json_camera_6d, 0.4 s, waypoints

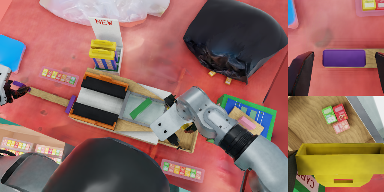R 92 57 649, -6 25 97, -59 -79 17, 74. L -401 -34 762, 19 -33 92, 94 34 -7, 54. Camera 788, 0 -25 -97
{"right": {"position": [0.092, 0.057, 0.649], "rotation": [-0.807, 0.557, -0.197, -0.588, -0.790, 0.173], "gripper": 0.074}, "left": {"position": [-0.401, -0.034, 0.762], "rotation": [0.291, -0.880, -0.375, 0.937, 0.341, -0.073], "gripper": 0.054}}

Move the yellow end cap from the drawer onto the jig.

{"right": {"position": [0.070, 0.055, 0.651], "rotation": [-0.251, 0.928, -0.275, -0.968, -0.249, 0.041], "gripper": 0.063}, "left": {"position": [-0.399, -0.033, 0.763], "rotation": [0.290, -0.882, -0.371, 0.937, 0.340, -0.076], "gripper": 0.055}}
